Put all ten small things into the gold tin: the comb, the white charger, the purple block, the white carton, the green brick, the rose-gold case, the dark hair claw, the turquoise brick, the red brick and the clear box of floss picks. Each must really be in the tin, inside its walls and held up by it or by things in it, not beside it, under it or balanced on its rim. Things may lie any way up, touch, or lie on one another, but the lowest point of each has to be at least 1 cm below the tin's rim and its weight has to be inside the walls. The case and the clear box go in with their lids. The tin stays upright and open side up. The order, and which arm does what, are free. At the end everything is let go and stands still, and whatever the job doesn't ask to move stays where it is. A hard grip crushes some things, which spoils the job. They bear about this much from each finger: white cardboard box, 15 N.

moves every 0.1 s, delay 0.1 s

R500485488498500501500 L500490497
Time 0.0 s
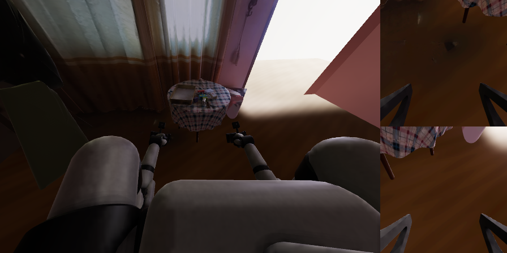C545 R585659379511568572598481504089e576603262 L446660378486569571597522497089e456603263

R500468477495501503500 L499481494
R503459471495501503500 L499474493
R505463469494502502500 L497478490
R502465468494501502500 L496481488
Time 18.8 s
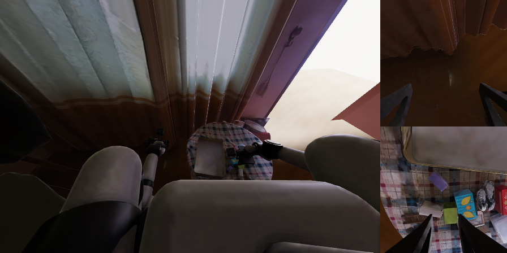C547 R574655322486599501501499600033e620562255 L446664367487569571597522497089e458610251

R494504501501481497500
R494503502501480497500
R493505498500480497500
R493506498500481497500
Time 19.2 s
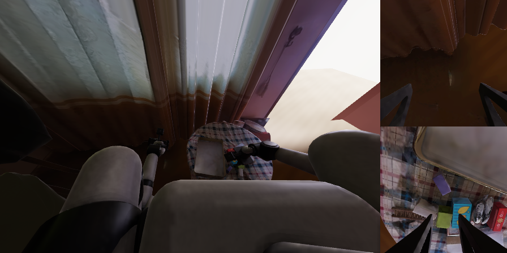C547 R572658322491600499474499597033e619563257 L446664367487569571597522497089e458610251

R493505499501481497500
R493505499501482497500
R494505498501483497500
R495503499501488498500
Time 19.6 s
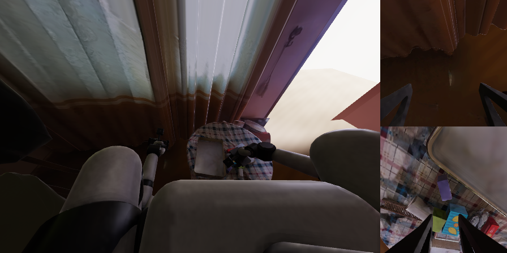C547 R570660321496600499450499587033e618565258 L446664367487569571597522497089e458610251

R496503499501488498500
R496503499502485498500
R496503498501488498500
R496501499500494499500
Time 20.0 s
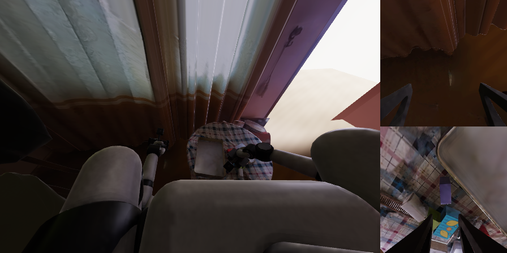C547 R569662321499600501435499576033e617566258 L446664367487569571597522497089e458610251

R498499500
hold
hold
hold
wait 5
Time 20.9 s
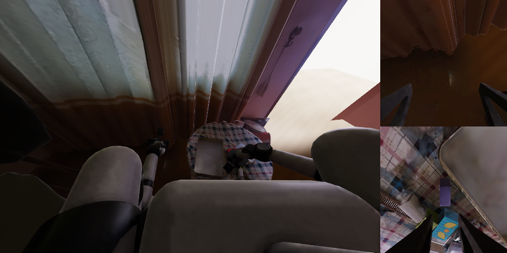C547 R568662321500600501433499574033e617566259 L446664367487569571597522497089e458610251

hold
R499505499
R499511498
R498515497
R496515496
R496514497
